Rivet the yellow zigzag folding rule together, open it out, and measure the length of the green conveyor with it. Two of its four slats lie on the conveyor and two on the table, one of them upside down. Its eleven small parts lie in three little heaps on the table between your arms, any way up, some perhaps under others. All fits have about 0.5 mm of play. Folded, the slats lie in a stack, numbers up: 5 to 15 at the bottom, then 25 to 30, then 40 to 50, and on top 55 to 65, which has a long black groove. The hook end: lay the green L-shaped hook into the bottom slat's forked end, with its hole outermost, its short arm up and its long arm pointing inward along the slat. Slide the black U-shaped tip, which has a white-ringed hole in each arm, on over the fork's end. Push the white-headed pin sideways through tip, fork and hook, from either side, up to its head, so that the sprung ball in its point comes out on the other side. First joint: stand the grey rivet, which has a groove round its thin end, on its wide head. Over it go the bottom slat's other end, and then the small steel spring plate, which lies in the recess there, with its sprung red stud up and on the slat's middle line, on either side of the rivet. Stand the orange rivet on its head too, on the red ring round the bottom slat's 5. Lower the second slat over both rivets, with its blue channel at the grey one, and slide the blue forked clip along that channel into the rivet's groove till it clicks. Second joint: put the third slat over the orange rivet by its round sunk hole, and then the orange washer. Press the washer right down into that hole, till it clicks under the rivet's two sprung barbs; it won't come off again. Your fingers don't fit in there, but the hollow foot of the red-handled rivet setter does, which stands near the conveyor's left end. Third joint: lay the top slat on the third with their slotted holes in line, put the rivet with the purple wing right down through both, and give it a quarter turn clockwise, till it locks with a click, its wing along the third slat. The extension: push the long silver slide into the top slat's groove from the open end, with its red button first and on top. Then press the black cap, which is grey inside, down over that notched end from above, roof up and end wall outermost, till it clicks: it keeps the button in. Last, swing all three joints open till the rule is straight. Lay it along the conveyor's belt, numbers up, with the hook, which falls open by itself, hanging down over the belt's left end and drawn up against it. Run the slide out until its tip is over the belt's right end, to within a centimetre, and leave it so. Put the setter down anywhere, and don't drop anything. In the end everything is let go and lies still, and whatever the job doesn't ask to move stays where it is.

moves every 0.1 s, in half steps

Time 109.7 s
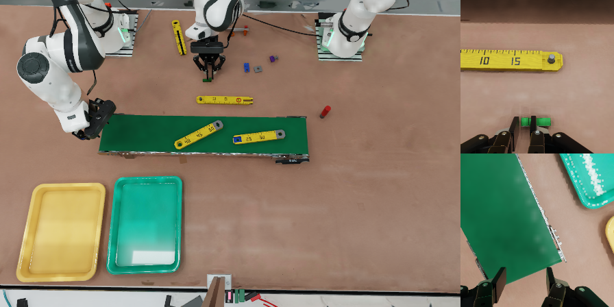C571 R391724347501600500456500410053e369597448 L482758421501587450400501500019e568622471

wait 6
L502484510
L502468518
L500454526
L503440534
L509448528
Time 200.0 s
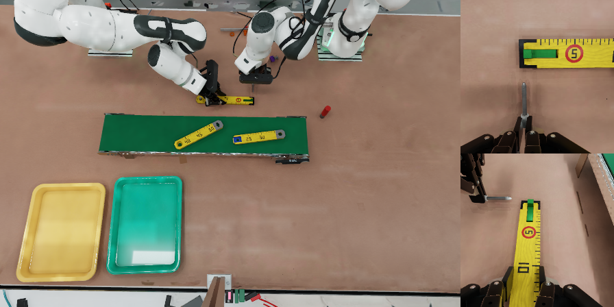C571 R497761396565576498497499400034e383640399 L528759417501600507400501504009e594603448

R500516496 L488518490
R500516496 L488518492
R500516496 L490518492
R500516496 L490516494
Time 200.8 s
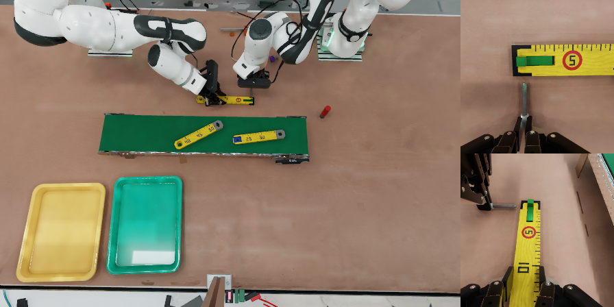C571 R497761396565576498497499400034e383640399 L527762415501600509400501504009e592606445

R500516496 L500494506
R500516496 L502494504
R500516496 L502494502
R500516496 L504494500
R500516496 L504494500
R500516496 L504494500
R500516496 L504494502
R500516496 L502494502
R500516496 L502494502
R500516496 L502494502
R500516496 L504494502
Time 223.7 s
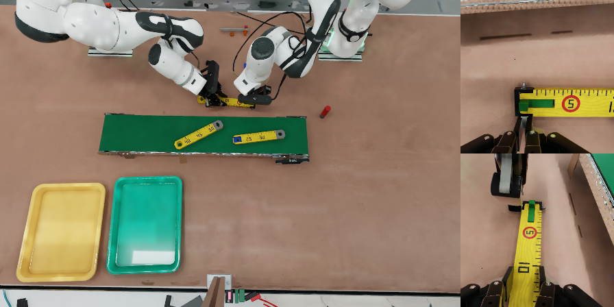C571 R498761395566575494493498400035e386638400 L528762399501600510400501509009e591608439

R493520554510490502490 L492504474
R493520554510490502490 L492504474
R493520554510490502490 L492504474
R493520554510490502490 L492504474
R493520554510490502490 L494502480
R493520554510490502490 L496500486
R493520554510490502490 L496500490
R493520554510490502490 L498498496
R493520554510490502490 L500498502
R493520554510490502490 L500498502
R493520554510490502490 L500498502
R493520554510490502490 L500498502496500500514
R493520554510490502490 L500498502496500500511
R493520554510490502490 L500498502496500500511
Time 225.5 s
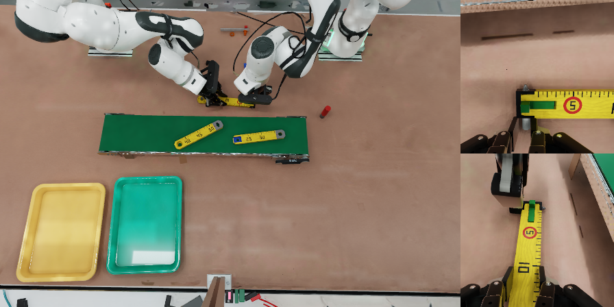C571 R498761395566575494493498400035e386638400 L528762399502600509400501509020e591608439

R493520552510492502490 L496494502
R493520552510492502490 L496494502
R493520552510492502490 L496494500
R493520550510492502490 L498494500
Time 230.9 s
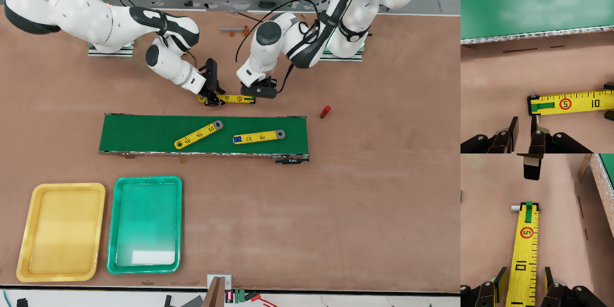C571 R496758396565576500501500400049e383632403 L530744395501600507401500512020e602601446

R468468509 L555426469498524502500
R468466511 L565434467498526502500
R480468520500496498500 L579450461498530502500
R495472530500494496500 L587462458498532504500
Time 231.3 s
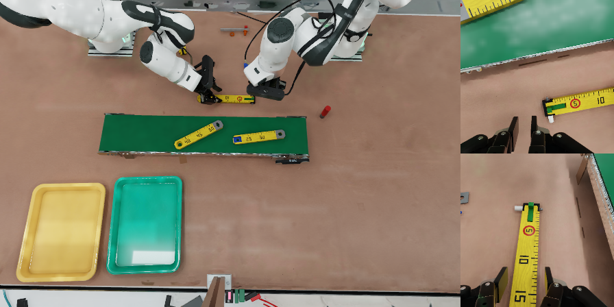C571 R493754397565576501501500400049e379629404 L537735388501600506403500523020e608598448

R507476538500492496500 L593472458498534504500
R511482534500494496500 L576480473500528502500
R529486543500492494500 L574482473500528502500
R543488553500490492500 L573480471500532502500
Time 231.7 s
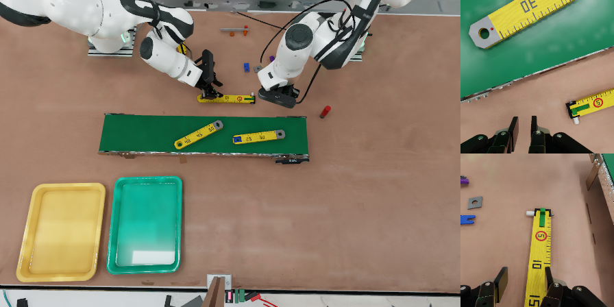C571 R495752402566575504505501400049e379628405 L548734380502600505407500536020e612597449

R559490567500486488500 L581480463498534504500
R555494557500488488500 L570480473498528504500
R561496561502490486500 L572480473498528504500
R569498559504490484500 L573478471498532504500
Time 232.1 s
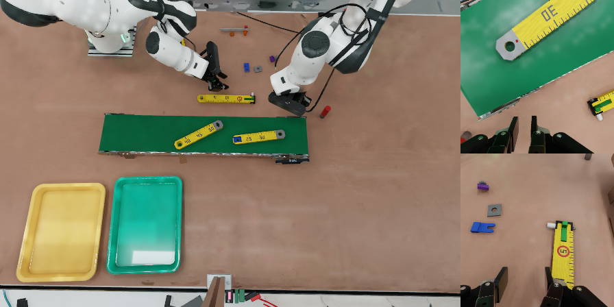C571 R499751411567574508512500401049e382629405 L556733374502600504411499546020e614597448

R579496565504490482500 L579478465498534504500
R573498549504494482500e531560471 L568480473498528504500
R577498549504494482500 L570480473498528504500
R577500549504494482500 L569480471498530502500
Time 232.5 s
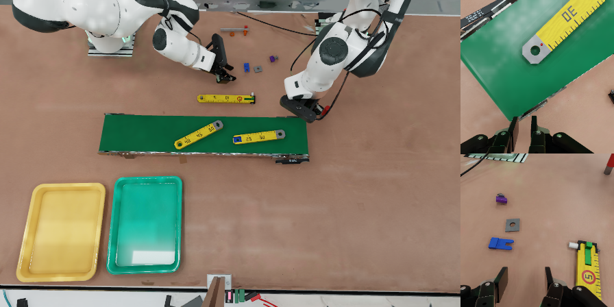C571 R508750421570570514519501402049e387633404 L567731366501600503419499559020e617596448

R583502555502492482500 L577478465498534504500
R573502543502496484500 L564480475500528504500
R573508537502498484500 L565478471500528504500
R571514533502498484500 L565478467500532502500
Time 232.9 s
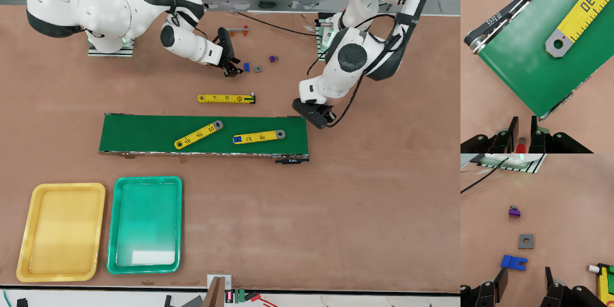C571 R515749429572567518523501403049e392636403 L577730360501600502428499569020e619596447

R573518533502496484500 L571476459498534502500
R562518523502498486500 L557476467498528502500
R556524513502500488500 L559476463498528502500
R550526503500502490500 L561476459500532502500
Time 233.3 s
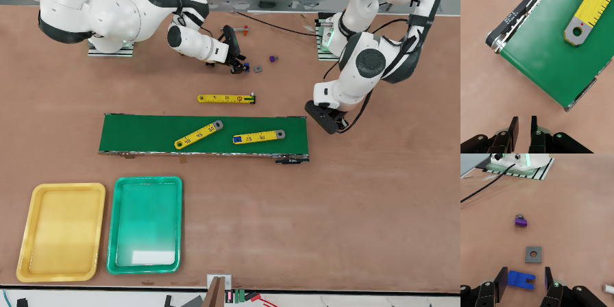C571 R521751434573565520526501403049e397641403 L587729353501600501438500578020e621596447

R546528499500502492500 L565476455500534502500
R542524499498502492500 L557480461500528502500
R538522499498502492500 L549486465500524502500
R532520499498502492500 L539490469500522502500
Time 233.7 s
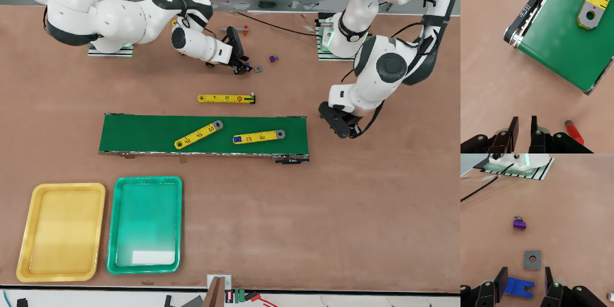C571 R524752434573565520525501403049e400643403 L596726348501600499448501585020e623596446

R528520497498502492500 L532492473500520502500
R526518496498502492500 L528494473502518502500
R526518496498502492500 L522496478502514500500
R524516496498502492500 L518500480502512500500
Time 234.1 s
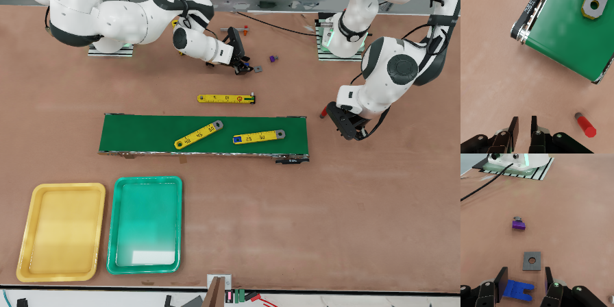C571 R525753434574565520525501403049e401644403 L600725345500600499453501589020e623596446

R524516498498502492500 L514502480502512500500
R522516498498502492500 L516502482502512500500
R520516498498502492500 L516502480502512500500
R520516498498502492500 L518502480502512502500
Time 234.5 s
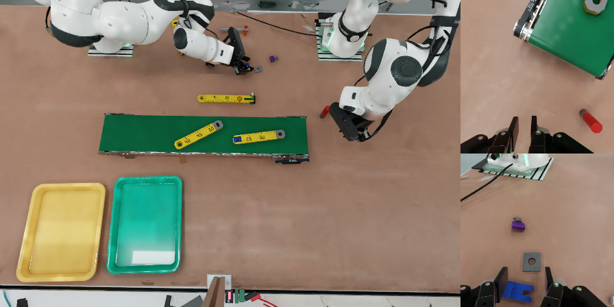C571 R526753434574564520525501403049e401645403 L602724343501600498457502590020e623596445

R520516498498502492500 L514502484502508502500
R518516500500500494500 L508502488502506502500
R512516506 L502504490504506502500
R506514506 L498504492504506502500
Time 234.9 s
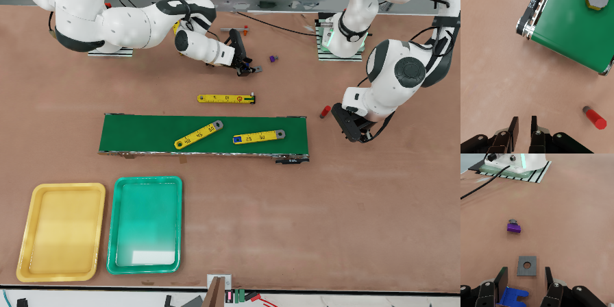C571 R528754433576562519525500403049e402649402 L604724342501600498459502591020e624596445

R502508506 L498504492
R498502504 L498504492
R496496502 L496504492
R496494500 L494502496
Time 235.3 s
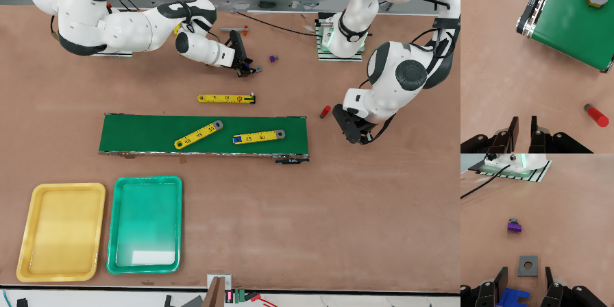C571 R528756434576562519524500403049e402651401 L604724341501600499460501592020e623597444

R496492500 L492502498
R496492500 L492500500
R496492500 L494498502
R496494500 L496498502
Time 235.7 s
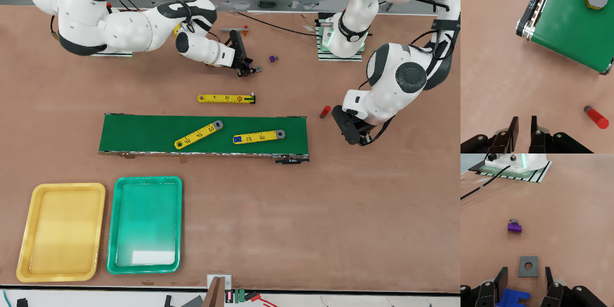C571 R529756434576562520525500403049e402651401 L603725341500600500461500592020e622597443

R494494498
R494496498
R494496498
R494498500
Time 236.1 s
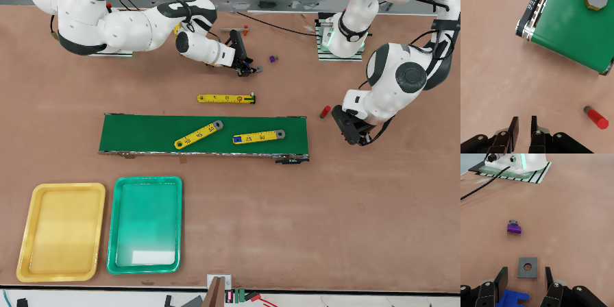C571 R529755434576562519525500403049e402651401 L603725341500600500461500592020e622597443

R494498500
R492500502
R492502504
R492504506
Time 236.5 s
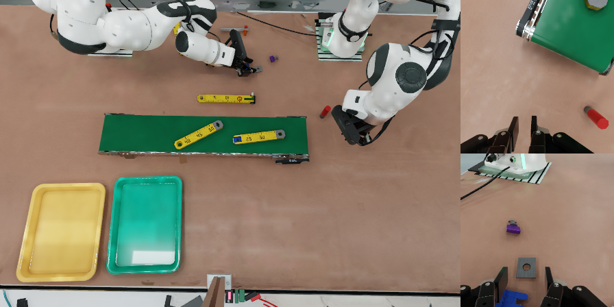C571 R529755433576562519525499403049e402650401 L603725341500600500461500592020e622597443

R494504504
R496502502
hold
hold
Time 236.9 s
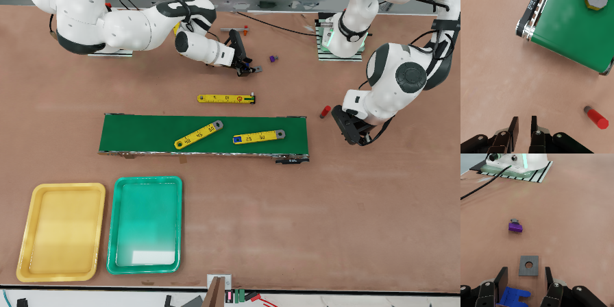C571 R528755434576562520525500403049e402650401 L603725341500600500461500592020e622597443

hold
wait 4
R508506502
R514512504
R522518506
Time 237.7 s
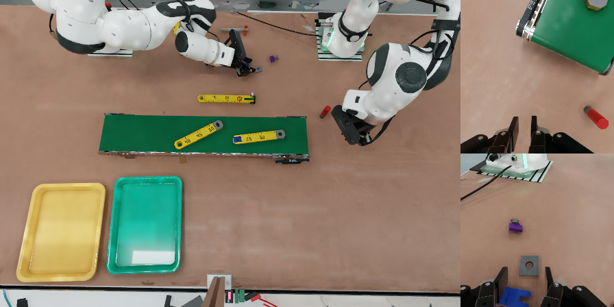C571 R528755434576562520525500403049e402650401 L603725341500600500461500592020e622597443

R528524505500500502500
R530522501
R534522499
R536520497
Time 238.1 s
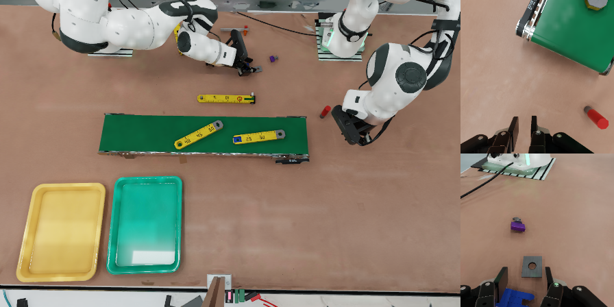C571 R529757436575563521526501403049e404650402 L603725341500600500461500592020e622597443

R536522497
R530520497
R530522497e528520509
R530524497502502500500e528522509
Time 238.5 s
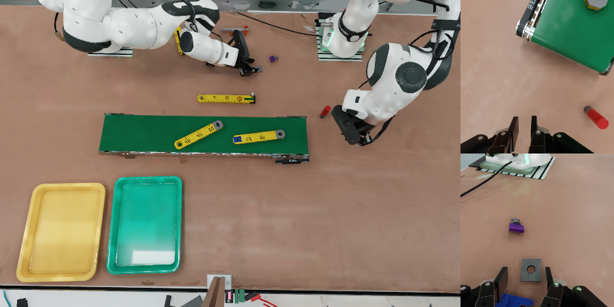C571 R531758436574564520525501403049e406650403 L603725341500600500461500592020e622597443

R530522497
R528516497
R526510498
R524510498
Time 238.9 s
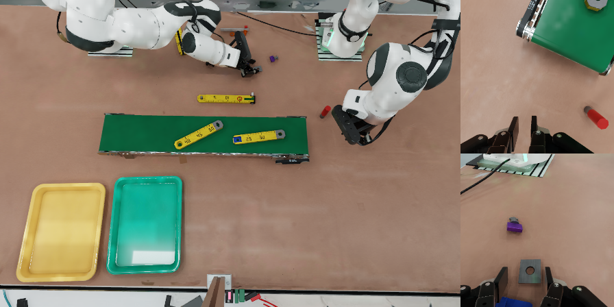C571 R532759436574564520525502403049e408651404 L603724341500600500461500592020e622597443

R522510498
R518510500
R514510502
R510508504
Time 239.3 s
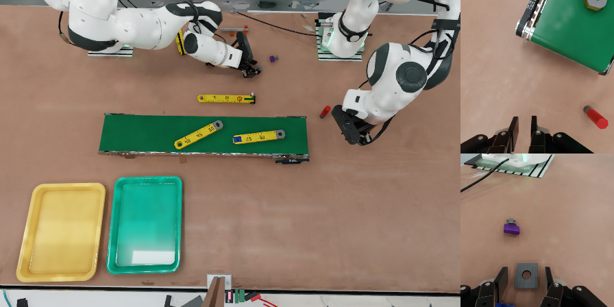C571 R534760435574564520526500403049e409651405 L603725341500600500461500592020e623597443

R506506504
R504504502
R502502500
hold
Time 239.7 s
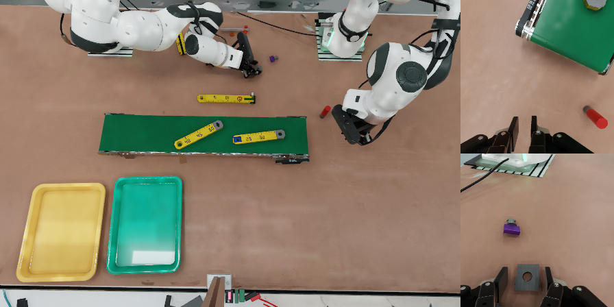C571 R535761436574563521526502403049e410653404 L603725341500600500461500592020e623597443

hold
R498496498
R498496498
R498496498
R498496500
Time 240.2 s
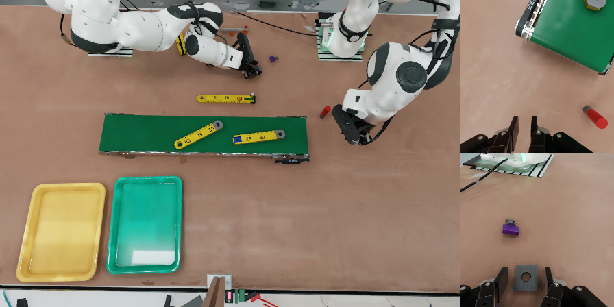C571 R535761435575563520525501403049e410653404 L603725341500600500461500592020e623597443

R498496500
R496498500
R496500500
R496500502
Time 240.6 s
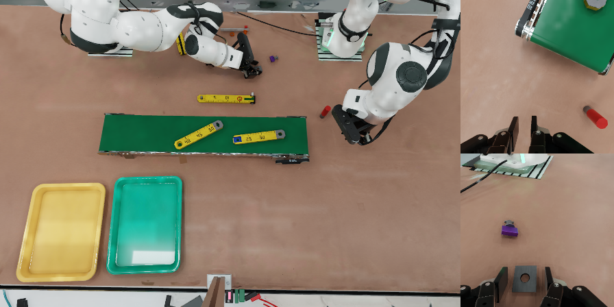C571 R535760435575563520525501403049e409653404 L603725341500600500461500592020e623597443

R496502504
R496502504
R496502504
R496500502
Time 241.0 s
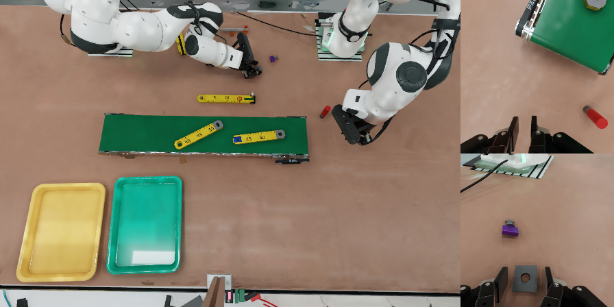C571 R535761435575563520525501403049e409653404 L603725341500600500461500592020e623597443

R496500502
hold
hold
hold
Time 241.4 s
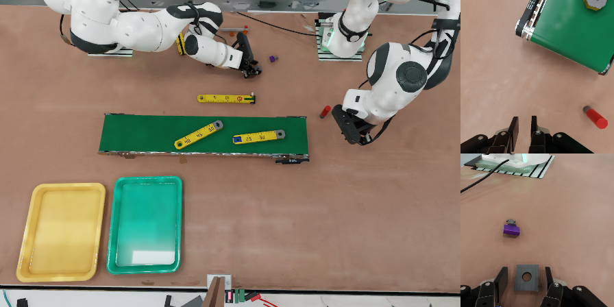C571 R535761436575563521526501403049e409653404 L603725341500600500461500592020e623597443

hold
hold
R500500500498502502460
R500500500498502502460
R500500500498500502460
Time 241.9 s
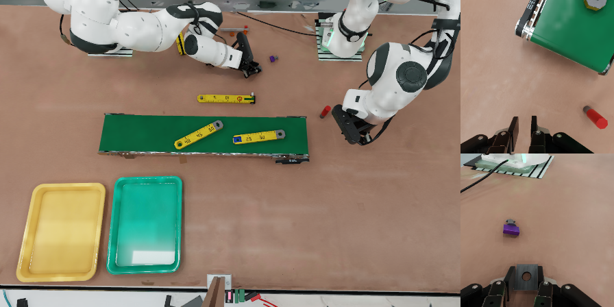C571 R534761436575563520525501403030e409653404 L603725341500600500461500592020e623597443

R500500500500500502469
R500500500500500502471
R500500500500500502471
R500500500500500502471
hold
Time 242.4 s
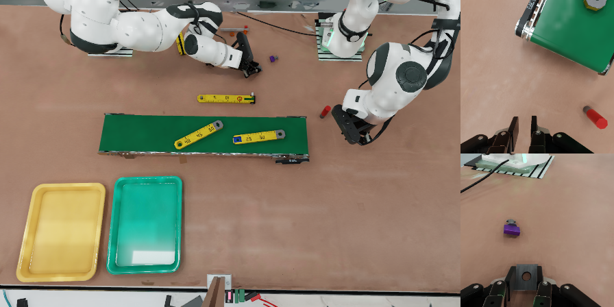C571 R535761436575563520525501403029e409653404 L603725341500600500461500592020e623597443

hold
hold
hold
hold
hold
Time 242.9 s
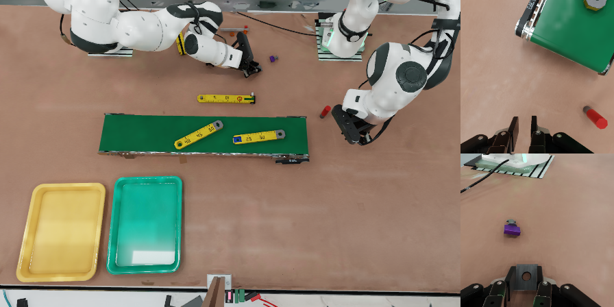C571 R534761436575563520525501403029e409653404 L603725341500600500461500592020e623597443

hold
hold
hold
hold
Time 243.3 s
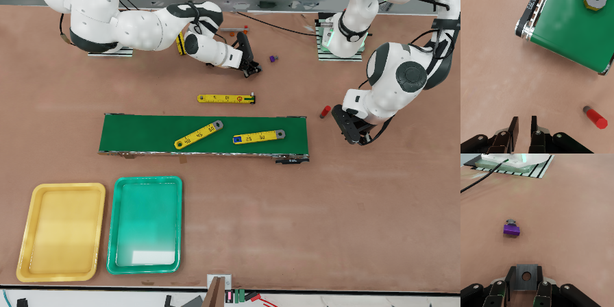C571 R534760436575563520525501403029e409652405 L603725341500600500461500592020e623597443

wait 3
R502486500496500502490
R502472500492500504490
R502468500480498510490
R502468500470494517490
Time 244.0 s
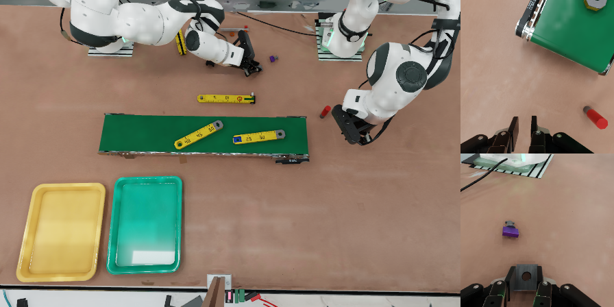C571 R535759435573566518525498403029e412647409 L603725341500600500461500592020e623597443

R502474500460490523490
R504474498454488525490
R506474494452488525490
R508476494452486527490
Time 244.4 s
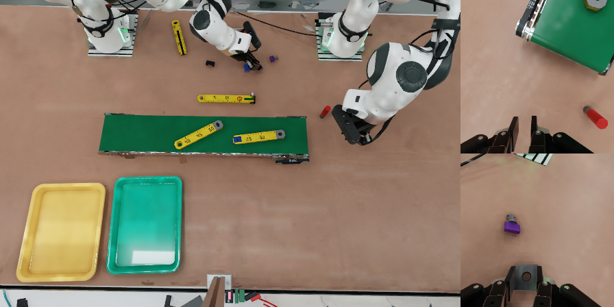C571 R535755435562578506531482407029e421630431 L603725341500600500460500592020e623597443

R508484494454486527490
R504500496458484527490
R504508496466486521490
R502520494464486525490
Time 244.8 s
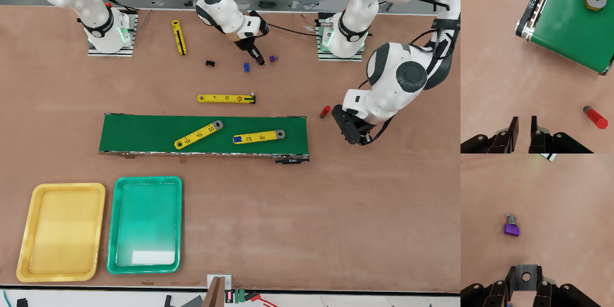C571 R536749436553584493539469414025e426620460 L603725341500600500460500592020e623597443

R500532488463486529490
R498536482459486535478
R504532482455484537488
R512534482451480539500
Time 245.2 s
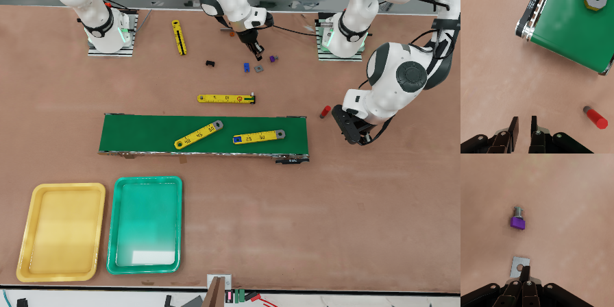C571 R535747437543589486547465419000e426619479 L603725341500600500460500592020e623597443

R500500500500500500500
R500500500500500500500
R494502486
R490500478
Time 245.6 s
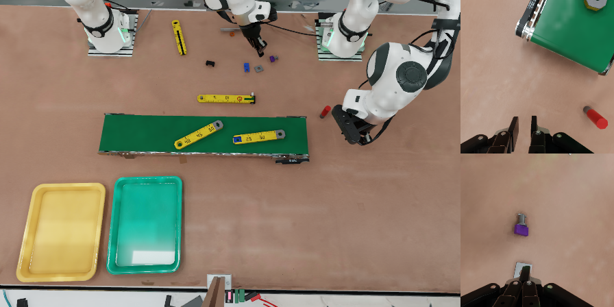C571 R537744440540590483549463421000e425620486 L603725341500600500460500592020e623597443

R486508484
R482522492498496504500
R482528492496494506500
R488522492494494504500
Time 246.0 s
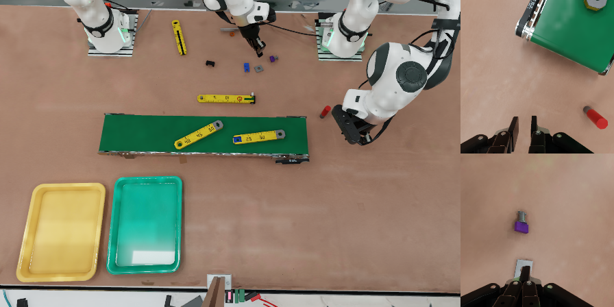C571 R535745440539591485549465420000e425619484 L603725341500600500460500592020e623597443

R498512490494494502500
R504506490494496500500
R506502492
R506502492
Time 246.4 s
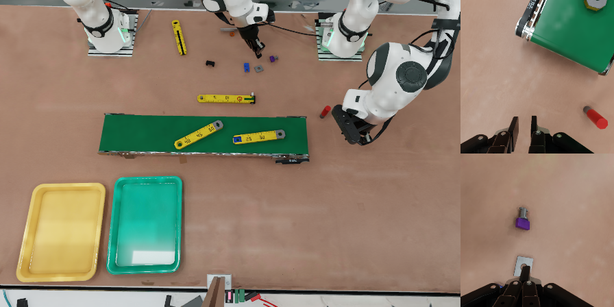C571 R534746439539591484550464421000e425619484 L603725341500600500460500592020e623597443

R506504494
R504504496
R504504496
R504504498
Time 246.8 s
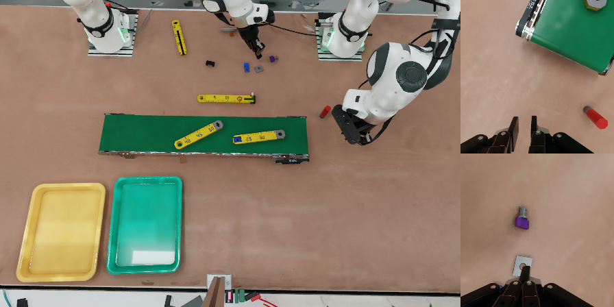C571 R534746439539590483551464422000e425620484 L603725341500600500460500592020e623597443

R504502498
R506500500
R506498500
R506498500
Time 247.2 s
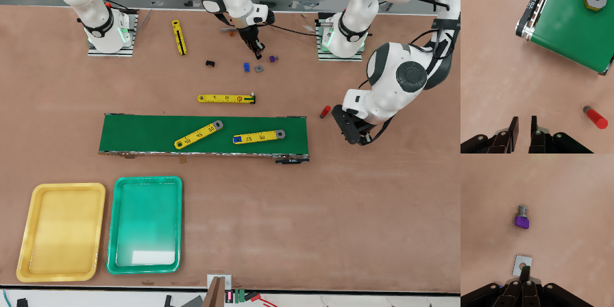C571 R534747439539590483551463422000e425620484 L603725341500600500460500592020e623597443

R506498500
hold
hold
hold
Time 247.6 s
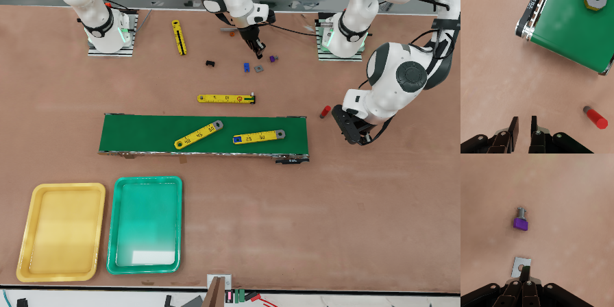C571 R535746439540590483551463422000e425620484 L603725341500600500460500592020e623597443

hold
hold
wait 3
R498500502502500500540
R498500502502500502540
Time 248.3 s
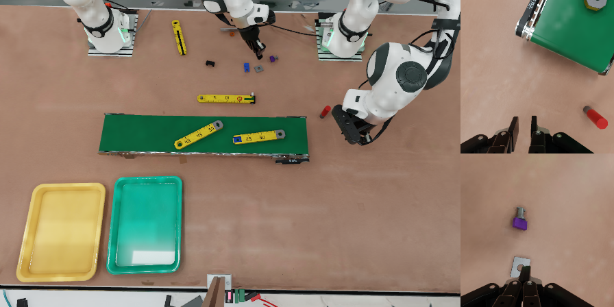C571 R535746438540590483551463422008e426620484 L603725341500600500460500592020e623597443

R498500502502500502540
R498498502500500500534
R500498500500500500521
R498498500500500500508
